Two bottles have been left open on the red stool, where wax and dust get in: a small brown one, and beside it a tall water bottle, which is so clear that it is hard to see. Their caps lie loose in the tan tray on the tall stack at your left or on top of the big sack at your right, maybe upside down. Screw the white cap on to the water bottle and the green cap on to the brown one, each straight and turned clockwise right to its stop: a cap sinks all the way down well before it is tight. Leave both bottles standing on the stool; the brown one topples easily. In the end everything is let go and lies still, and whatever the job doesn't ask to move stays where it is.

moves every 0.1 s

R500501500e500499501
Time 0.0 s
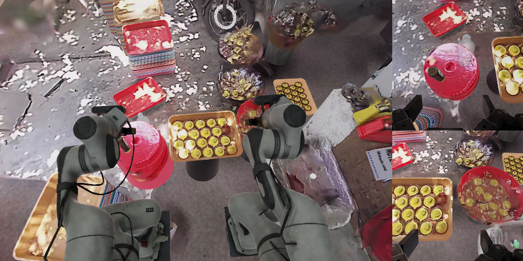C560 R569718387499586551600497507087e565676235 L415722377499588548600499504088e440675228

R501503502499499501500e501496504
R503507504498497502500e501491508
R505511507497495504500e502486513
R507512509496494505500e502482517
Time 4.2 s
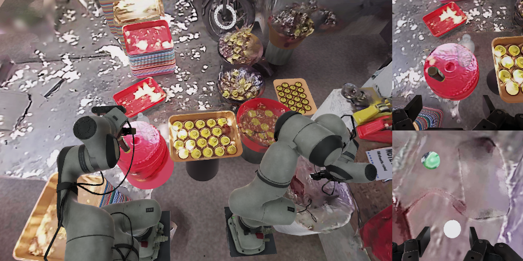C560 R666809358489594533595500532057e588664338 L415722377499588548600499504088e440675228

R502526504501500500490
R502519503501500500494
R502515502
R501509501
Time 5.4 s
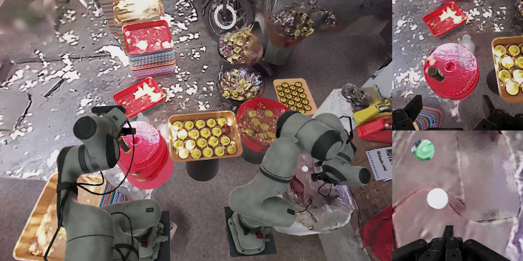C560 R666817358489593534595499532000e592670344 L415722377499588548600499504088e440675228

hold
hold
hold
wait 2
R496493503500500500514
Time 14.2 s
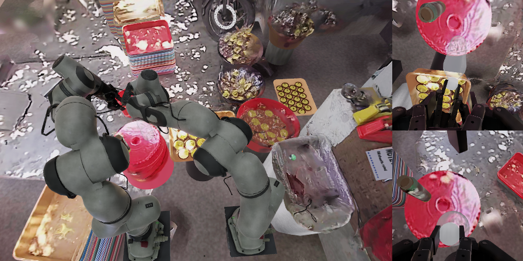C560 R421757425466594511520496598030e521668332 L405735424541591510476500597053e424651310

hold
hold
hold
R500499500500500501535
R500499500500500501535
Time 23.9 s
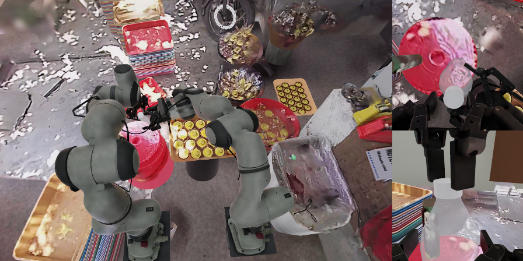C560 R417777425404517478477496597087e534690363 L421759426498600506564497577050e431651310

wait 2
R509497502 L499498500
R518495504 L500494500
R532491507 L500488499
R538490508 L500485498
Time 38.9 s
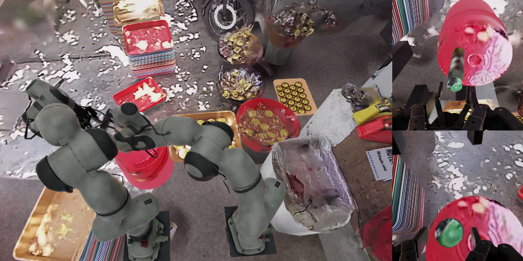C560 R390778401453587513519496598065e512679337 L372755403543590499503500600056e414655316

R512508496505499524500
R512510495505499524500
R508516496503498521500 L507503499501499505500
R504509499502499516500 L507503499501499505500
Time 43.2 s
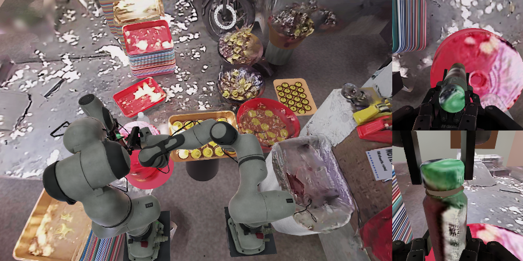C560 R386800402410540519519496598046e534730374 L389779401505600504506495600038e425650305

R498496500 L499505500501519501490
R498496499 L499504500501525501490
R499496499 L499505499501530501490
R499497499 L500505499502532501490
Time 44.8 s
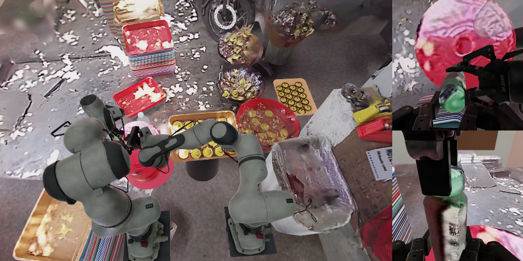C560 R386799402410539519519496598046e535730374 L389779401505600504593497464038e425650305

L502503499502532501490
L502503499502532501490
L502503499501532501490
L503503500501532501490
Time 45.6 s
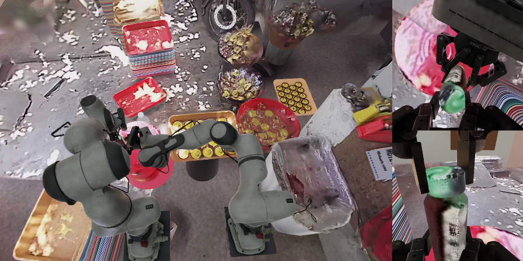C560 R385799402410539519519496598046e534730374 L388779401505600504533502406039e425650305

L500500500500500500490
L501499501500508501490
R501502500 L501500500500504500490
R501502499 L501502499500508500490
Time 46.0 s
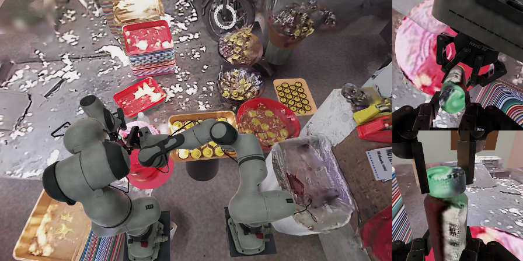C560 R385799402410539519519496598046e534730374 L388779401505600504528502404039e425650305

R501502500 L501503500501516501490
R501502500 L502503500501521501490
L500500500500500500490
L500500500500500500490
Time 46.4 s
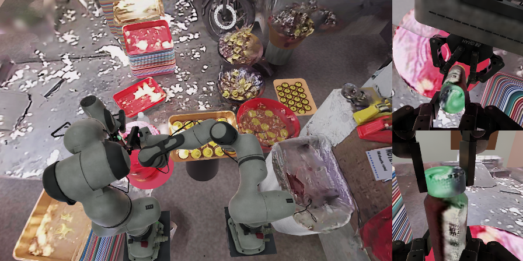C560 R385799402410539519519496598046e534730374 L388779401504600504515503401038e425650305

L500500501500505501490
L501500500500503500490
hold
L500499500
L500497500
L500497500
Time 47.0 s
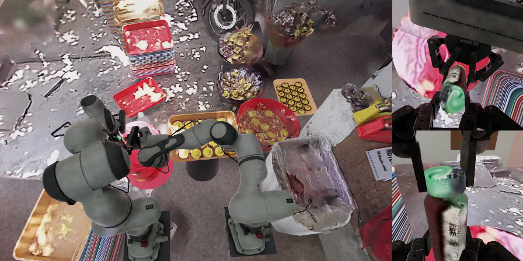C560 R385799402410539519519496598046e534730374 L389779401504600504511503401038e425650305

L500497500
L500497500
L500497500
L500498500
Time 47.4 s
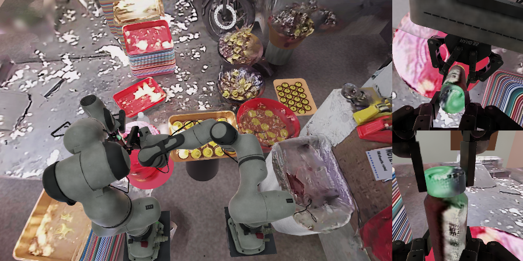C560 R385799402410539519519496598046e534730374 L388779401504600504511503401038e425650305

R501502500
R501503500
R501502500
R501502500
R501502500
R501503500 L501501500
R501503500 L501503500
R501503500500500500524 L500503500500500500518
R501502500500500500524 L500503500500500500518
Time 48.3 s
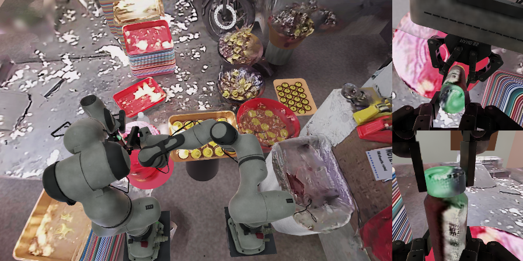C560 R385799402410539519519496598048e534730374 L389779401504600503512503401041e425650305

R501502500500500500524 L500502501501500500518
R499499501500500500518 L500502500500500500511
R499497500500500500509 L500504499
L500503500
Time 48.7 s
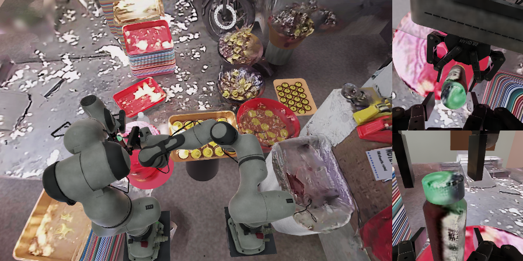C560 R385799402410539519519496598069e535730374 L389779401505600503512503401056e425650305

hold
hold
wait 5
R507496498500500499500 L499489500
R515492497500501497500 L498478499
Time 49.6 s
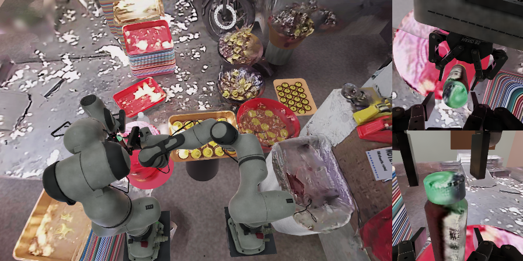C560 R387799402410540520519496598069e535727374 L388777401504600504511503401056e426650304

R527484494499501495500 L499468497
R533480492499501493500 L499466496
R531482492499501493500 L500476497
R526486494499501495500 L500484498
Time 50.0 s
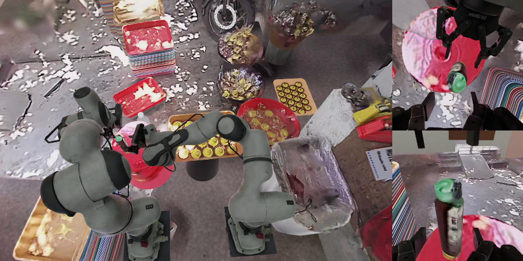C560 R398792400414547520520495598069e540711374 L388766401504600504511503401056e427648297

R516492495500501497500 L500494498
R512495497500500498500 L500498499
R505497498
R501498499
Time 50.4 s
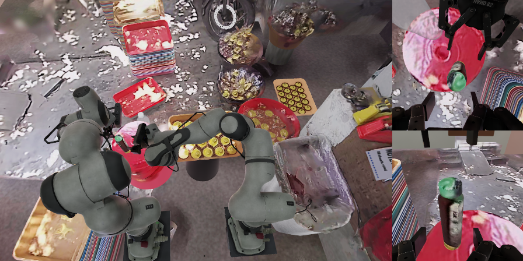C560 R403789399416550521521495598069e543704372 L388764401504600504511503401056e427648297

hold
hold
hold
hold
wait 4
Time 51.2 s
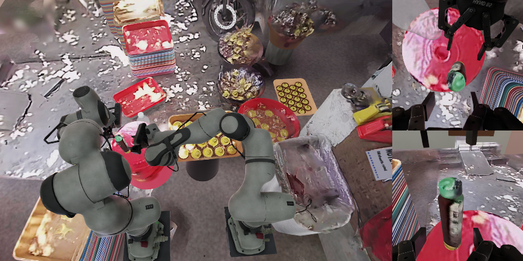C560 R403789398416550520521495598069e543704372 L388764400504600503511503401056e427648297

hold
hold
hold
hold
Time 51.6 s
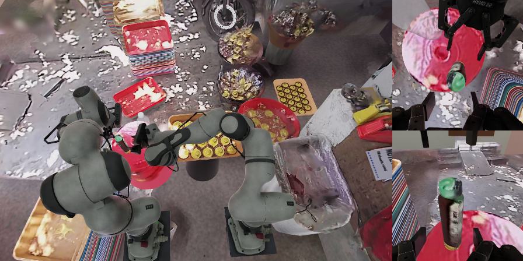C560 R403789398416550520521495598069e543704372 L388764400504600503511503401056e427648296

hold
hold
hold
hold
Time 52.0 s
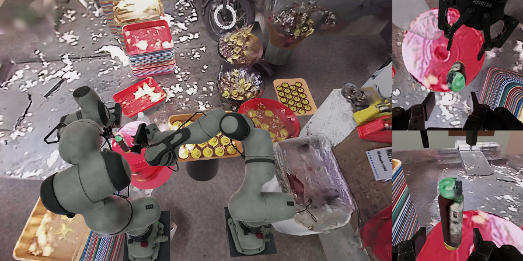C560 R403789398416550520521495598069e543704372 L388764400504600503511503401056e427648296

done
